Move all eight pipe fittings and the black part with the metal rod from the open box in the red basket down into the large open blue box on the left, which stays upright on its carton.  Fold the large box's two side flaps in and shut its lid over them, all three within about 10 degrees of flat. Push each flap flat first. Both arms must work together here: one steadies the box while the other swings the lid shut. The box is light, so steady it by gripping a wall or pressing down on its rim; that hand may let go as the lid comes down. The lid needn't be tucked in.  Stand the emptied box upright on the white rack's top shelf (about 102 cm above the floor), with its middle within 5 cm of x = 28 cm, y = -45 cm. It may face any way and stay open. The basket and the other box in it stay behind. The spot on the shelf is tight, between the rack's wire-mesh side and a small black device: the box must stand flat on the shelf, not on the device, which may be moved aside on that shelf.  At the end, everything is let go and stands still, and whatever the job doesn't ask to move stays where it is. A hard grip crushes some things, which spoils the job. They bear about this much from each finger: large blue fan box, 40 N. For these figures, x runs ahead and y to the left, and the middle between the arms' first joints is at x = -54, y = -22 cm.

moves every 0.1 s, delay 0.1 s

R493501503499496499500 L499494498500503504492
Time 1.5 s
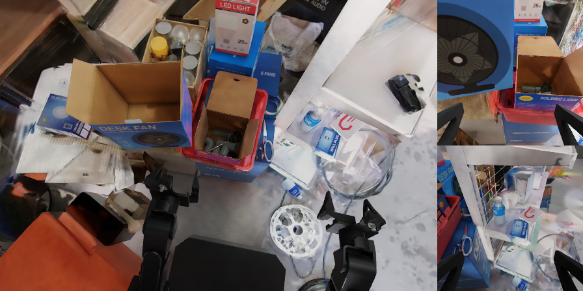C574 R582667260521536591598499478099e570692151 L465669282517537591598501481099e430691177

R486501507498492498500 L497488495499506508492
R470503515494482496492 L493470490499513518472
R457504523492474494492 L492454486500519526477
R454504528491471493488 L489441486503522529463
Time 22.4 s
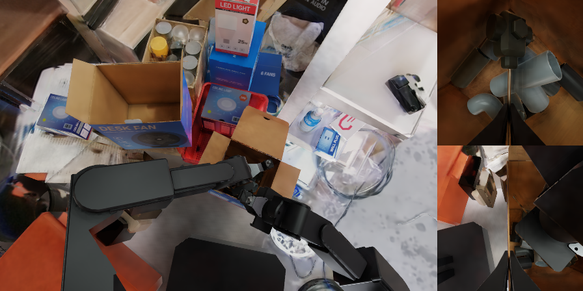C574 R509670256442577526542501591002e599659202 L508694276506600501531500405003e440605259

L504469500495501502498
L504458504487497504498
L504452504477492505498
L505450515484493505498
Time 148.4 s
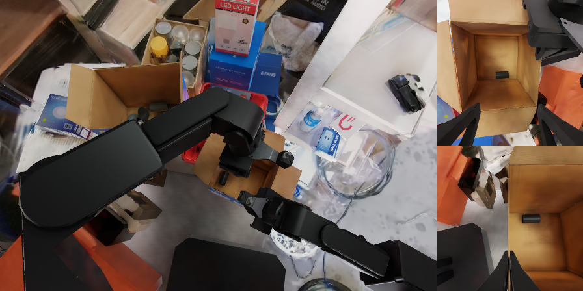C574 R509668256442577527542500591002e608636211 L508647279505597477458481411063e444578256

L499552501497500498500e508531506
L492543505
L497529501
L499518500
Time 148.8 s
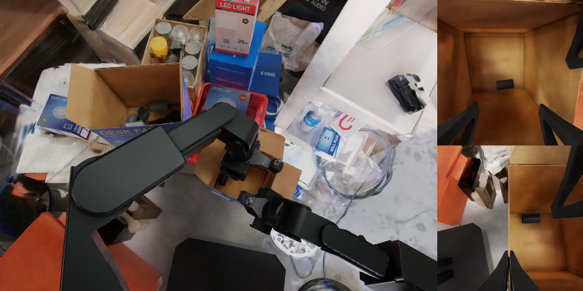C574 R509668256442577527542500591002e608636211 L508667279504596473455478413065e449591259

L500505503
L500500503
L500500503
L499500503
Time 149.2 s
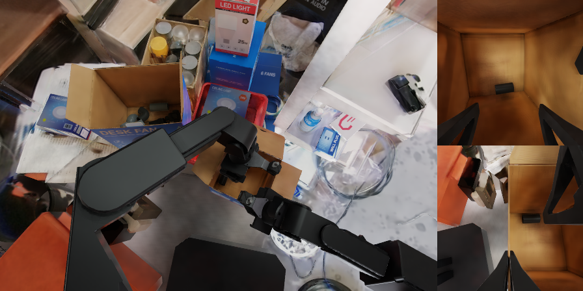C574 R509668256442577527542500591002e608636211 L508670278505596473455477413065e449594259

L499500503
L499500503
L499500502
hold
hold
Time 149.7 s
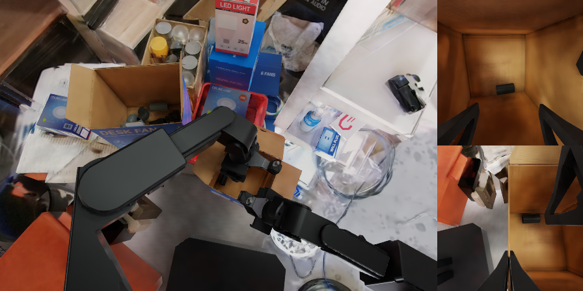C574 R509668256442577527542500591002e608636211 L509670279505596473456478413065e449594259

hold
L497503500502500501500
L495505500503499502500
L491510495503499503500
L489514494505500504500
L492523491504501503500
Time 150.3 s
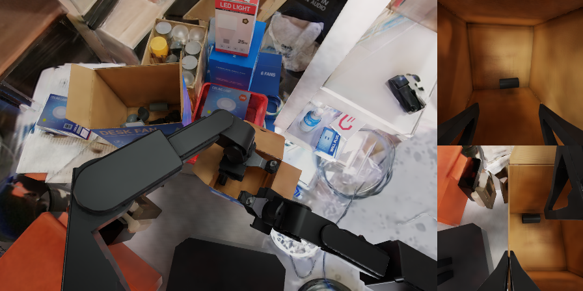C574 R509668256442577527542500591002e608636211 L505674280501598481460483410065e447596259

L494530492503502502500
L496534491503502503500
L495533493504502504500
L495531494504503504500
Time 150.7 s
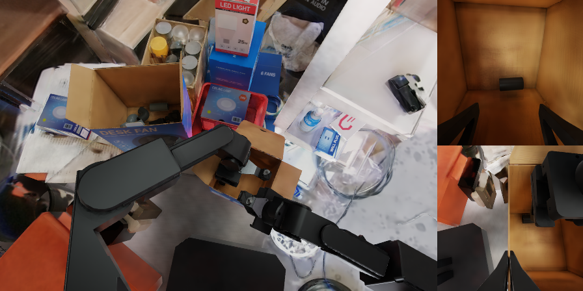C574 R509668256442577527542500591002e608636211 L502687280496599489459488409065e445603260

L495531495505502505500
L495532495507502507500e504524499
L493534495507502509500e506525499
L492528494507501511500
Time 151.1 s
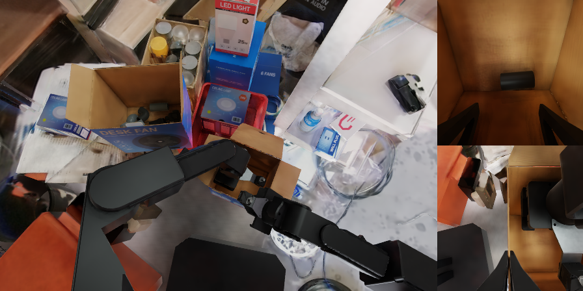C574 R509668256442576527542500591002e608636211 L500698280489599499459494409065e446609259

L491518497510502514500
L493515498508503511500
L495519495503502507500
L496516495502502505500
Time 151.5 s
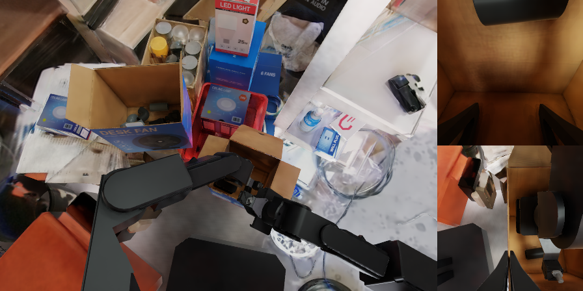C574 R509669256442576527542500591002e608636211 L497706280475596510459499409065e449614259

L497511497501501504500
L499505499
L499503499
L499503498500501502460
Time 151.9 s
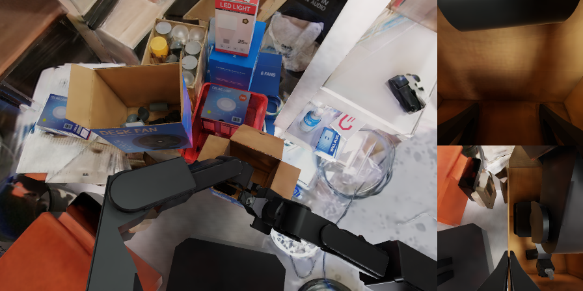C574 R509669256442576527542500591002e608636211 L496708280473595512459499409065e450616259

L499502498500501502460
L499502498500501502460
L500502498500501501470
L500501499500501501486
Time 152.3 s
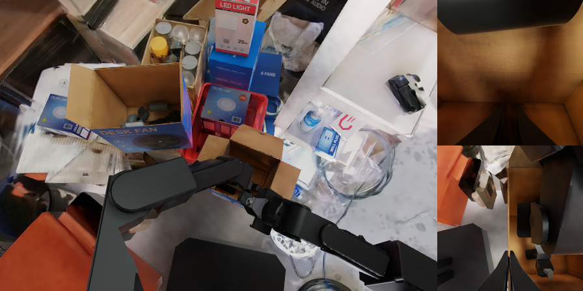C574 R509668256441576527542500591002e608636211 L496709280472595512459499409007e451616259

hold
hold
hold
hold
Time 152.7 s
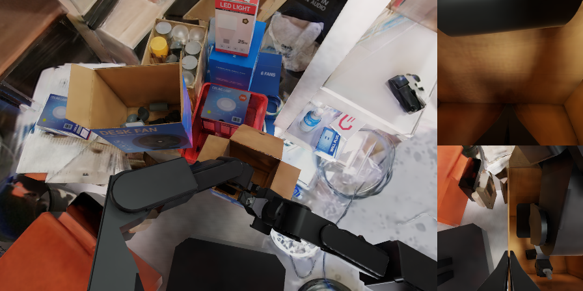C574 R509668256441576527542500591002e608636211 L496709280471595512458499409000e451616259

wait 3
L502499499500500499527
L503498498500500499527
R499494500499500498499 L507493496499500497521
R499488501499500496499 L510488494498500495500
R496485503499499494499 L511488495497500492500
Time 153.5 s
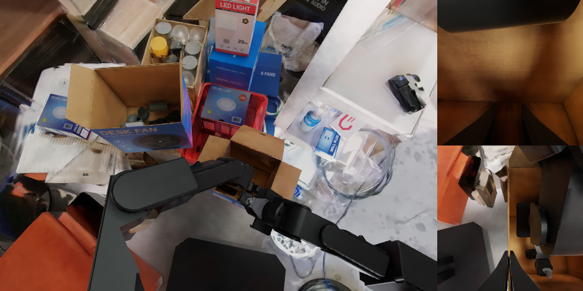C574 R510668255444579526542501591002e608635212 L498709278473596510458498409027e451616259

R493486505498499493499 L511490498497500491500
R490490503498499495499 L505491502498499493500
R491495502499499497499 L501492504499499495500
R495499501 L500493504500499497500
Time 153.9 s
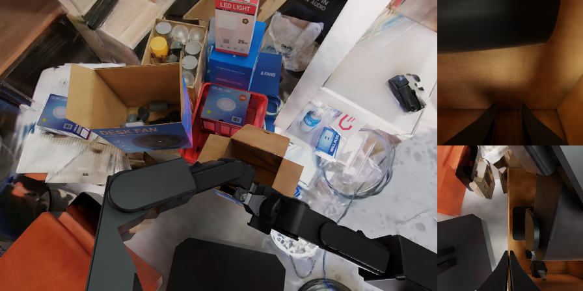C574 R509664256450584524543499590002e606632215 L501708276481598506458497409027e450616259

R495499502 L499493504
R498503500502499504499 L495494506503500503500
R500507499504499508499 L491495507505500507500
R504512498504500509499 L492498507505500508500
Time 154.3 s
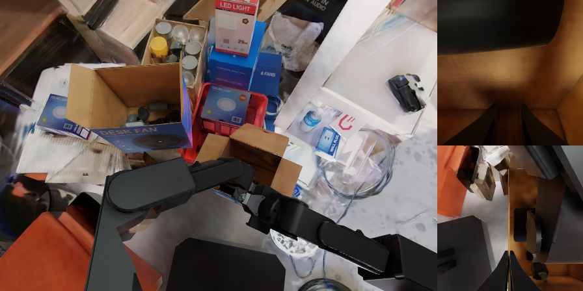C574 R508664257445580526542499591002e607633214 L499707278476597509459499409027e450616259

R506514496503501509499 L493501505504500508500
R504510496502500506499 L499500504503500505500
R502507496501500503499 L499499503502500503500e508493501
R499502499 L498498503e505493501
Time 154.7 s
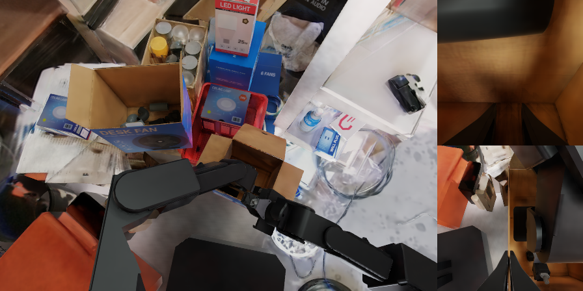C574 R510668256439574529542500591002e610636209 L497708278468594513458498409027e453616259

L499495504
L503493505
L502494504
L502494504
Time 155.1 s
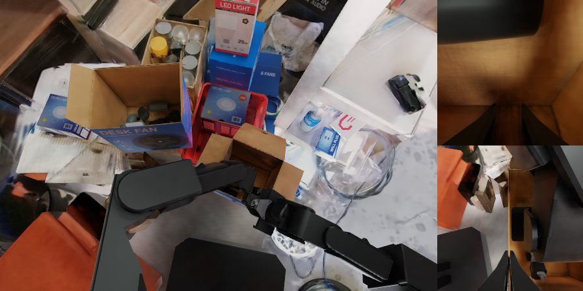C574 R510668256439573529543499590002e610637208 L496709278466593513458498409027e454615259

L502496503
L501498501
hold
hold
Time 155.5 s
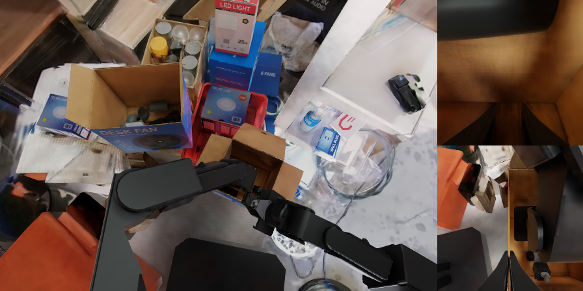C574 R510668256438573529542499591002e610637208 L496708279467593514458499409027e454614259

L502497500498500497500
L504494500496500494500
L505487501492500488505
L508481502488499482505
L506466506488496483512
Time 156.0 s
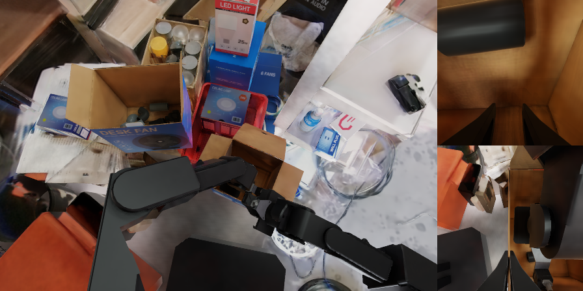C574 R510668256438573529542499591002e610637208 L501704276483599501455493411031e451611259

L506456507488495485510
L506450509491497488515
L503449511493497492511
L500450511495497495514
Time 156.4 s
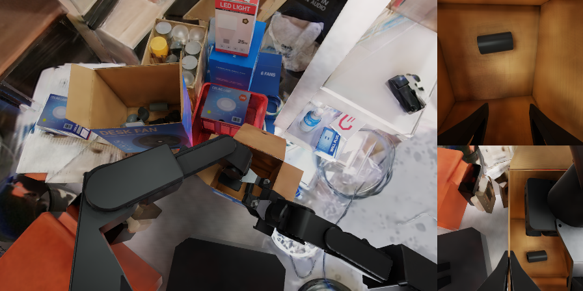C574 R510668256438573529542499591002e610637208 L505688275499599484456485412046e445604260

L499450513497496496510e489476498
L494452514500497497508e487475497
L492455516502498497500
L491461514503499499500
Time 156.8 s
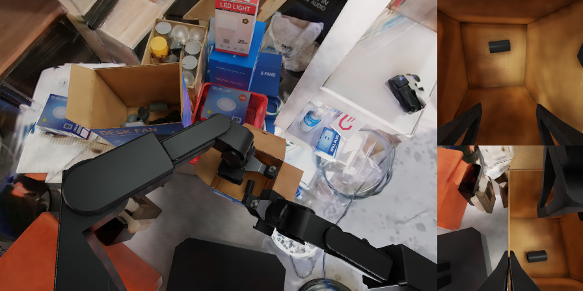C574 R510668256438573529542499591002e610637208 L506668278505598479456483412060e443594259

L491470512504499500500
R496491502499500497499 L490484507
R492483504497500495499 L490491506
R484478506497498493499 L493497504e501490498
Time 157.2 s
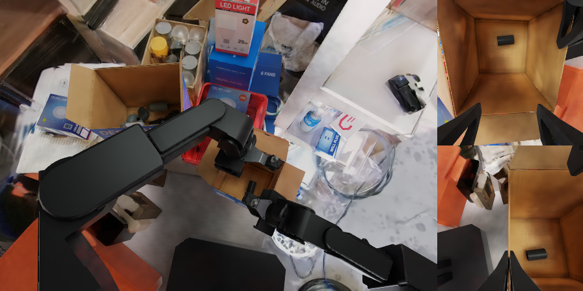C574 R511669255442576528544500590002e609636210 L505657281507598482456487411060e441586258

R481479509498498491499 L494500503e502491498
R493493505501499499499 L494500504
R507506501503500507499 L496501503
R521521496503502509499 L496502503
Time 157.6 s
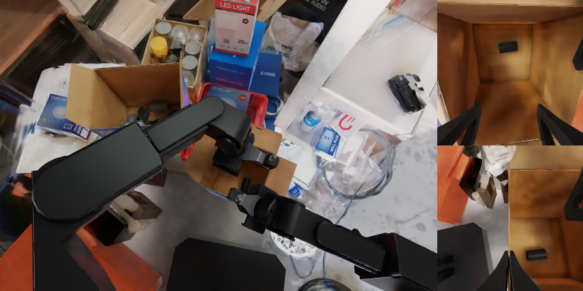C574 R504661257442577526540499592002e605633215 L504656282506598482457487411060e442583257

R522525494503502509499 L496502503
R512513494501501505499 L497502502
R504502498 L498502501
R500495501
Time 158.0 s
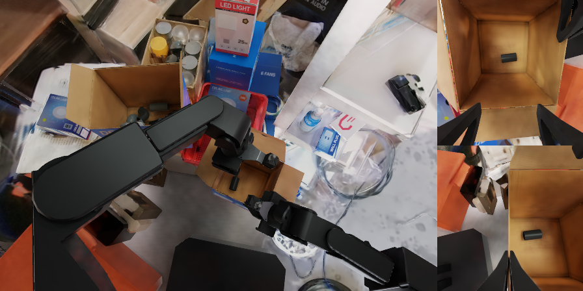C574 R511670255436571529542501591002e612638206 L503656282506598483457487411060e442583257

R499495502
R499495502
R500495502
R500496502
R500497501
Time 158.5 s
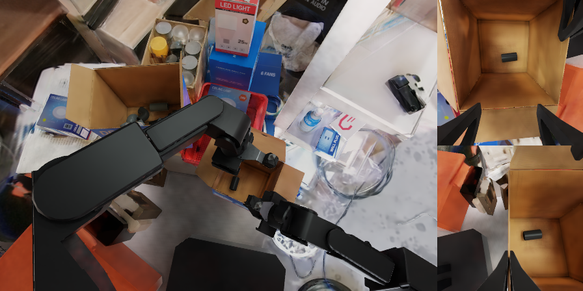C574 R511669255436571529542500591002e612638206 L503656282506598483457487411060e442583257

hold
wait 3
L501505498501501500500
L502511497501501501500
L507525490500501502500
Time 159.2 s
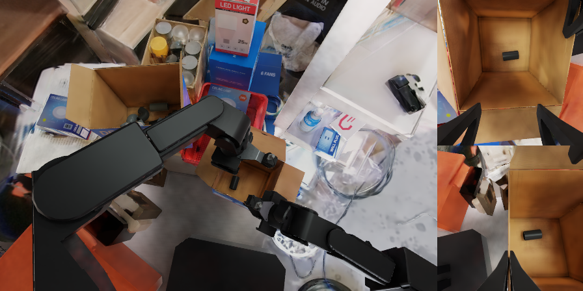C574 R511669255436571530542500591002e612638206 L503657283505599485457488410060e442584257

L509538486500502504500
L512545481499504503500
L513546483500504503500
L510545485501502501500
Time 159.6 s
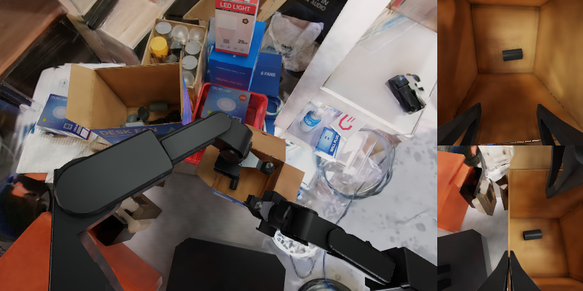C574 R511669255436571530542500591002e612638206 L503674281498599489458489410060e444593259

L507546488502501500500
L505544486501501499500
L502546487502501500500
L501541486500500499500e496535499
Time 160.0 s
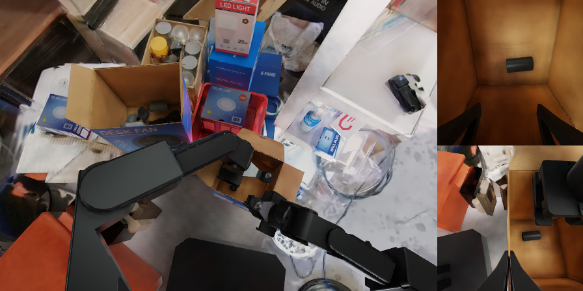C574 R511669255436571530542500591002e612638206 L504689281497600495457494410060e446603260

L502531488500500498500e495529498
L505518492
L503509495
L504503498
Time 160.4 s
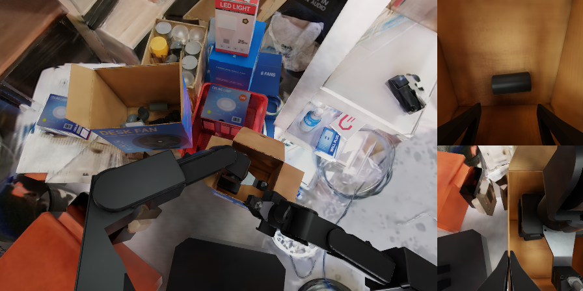C574 R511669255436571530542500591002e612638206 L504701278497600496457496410060e445612259

L504501497
L503501497
L503500498
L504500498
L504500498
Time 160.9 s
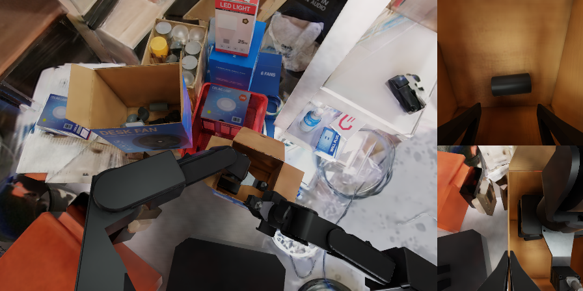C574 R511669255436571530542500591002e612638206 L504701277498600496457496410060e445612259

L502501498
hold
hold
hold
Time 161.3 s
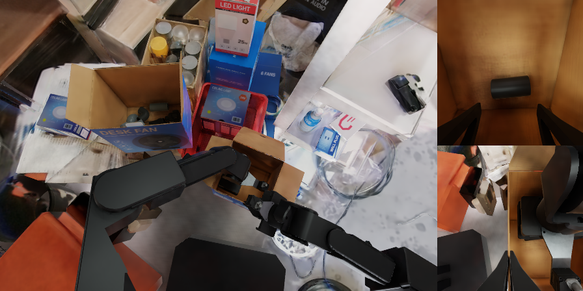C574 R511669255436571530542500591002e612638206 L505701277498600496457496410060e446612259

hold
Le507487502
Le516475503
L495497504503502504500e523466503
L502493503503502501500e524467501
L501498498
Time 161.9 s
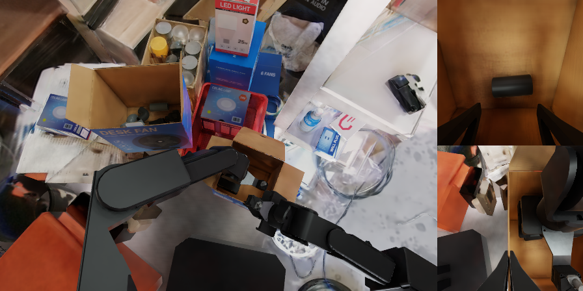C574 R511669255436571530542500591002e612638206 L506701278499600497457497410060e450606260

L495502498
L497502501
L498500502
L499498503
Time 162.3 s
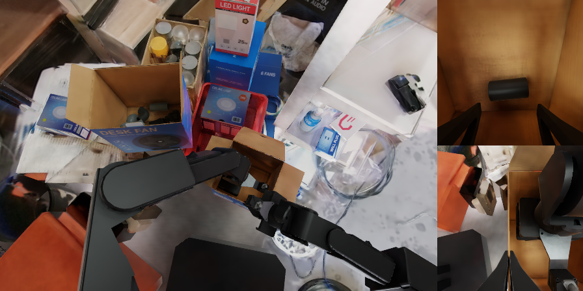C574 R511669255436571530542500591002e612638206 L504702277498600496457496410060e452603260

L501497502
L502500500
L502501498
hold
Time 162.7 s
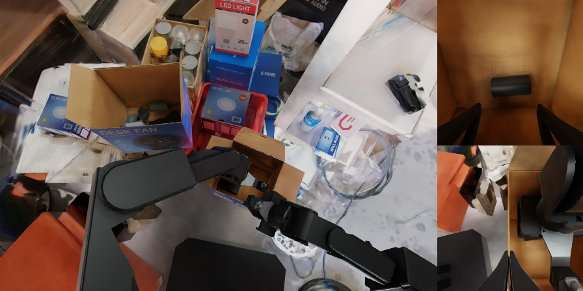C574 R511669255436571530542500591002e612638206 L504701277498600497457496410060e453602260

hold
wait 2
L501504500
L502509498501498500500
L503515497e492523500
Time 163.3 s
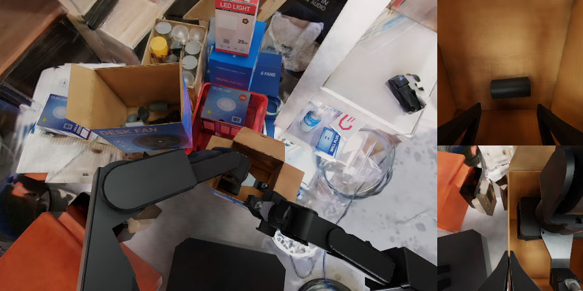C574 R511669255436571530542500591002e612638206 L505701277499600498458497409060e453603260

L501521493501499501500e490531499
L504521491498497497500
L497514497
L498507500
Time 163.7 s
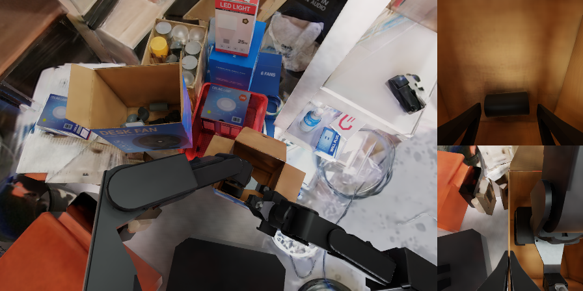C574 R511669255436571530543500590002e612638206 L507706276498600500458499409060e452609260

L498506500e494511499
L498506500500498500460e493510499
L499506499499497499460
L498505499499499500460
